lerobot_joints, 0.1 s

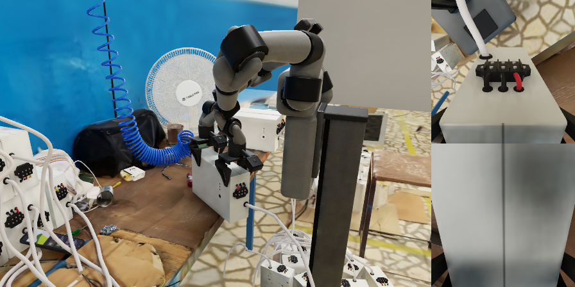R joints -64 36 -81 -123 -19 26 -73, 304 31 143, -8 7 -99, 60 80 0, 77. L joints -95 63 -116 -135 -71 -43 -36, 161 137 140, 0 0 -100, 60 80 0, 77. Camera -151 1093 633, 35 -87 -34, -93 -37 0
{"right_j1.pos": -63.9, "right_j2.pos": 35.8, "right_j3.pos": -81.3, "right_j4.pos": -123.0, "right_j5.pos": -18.7, "right_j6.pos": 25.9, "right_j7.pos": -73.5, "right_grip.pos": 86, "left_j1.pos": -94.8, "left_j2.pos": 63.0, "left_j3.pos": -115.9, "left_j4.pos": -134.8, "left_j5.pos": -70.7, "left_j6.pos": -42.9, "left_j7.pos": -35.5, "left_grip.pos": 86}

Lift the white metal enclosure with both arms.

{"right_j1.pos": -64.1, "right_j2.pos": 35.9, "right_j3.pos": -81.1, "right_j4.pos": -123.2, "right_j5.pos": -18.6, "right_j6.pos": 25.9, "right_j7.pos": -73.7, "right_grip.pos": 40, "left_j1.pos": -94.8, "left_j2.pos": 63.0, "left_j3.pos": -115.9, "left_j4.pos": -134.8, "left_j5.pos": -70.7, "left_j6.pos": -42.9, "left_j7.pos": -35.5, "left_grip.pos": 40}
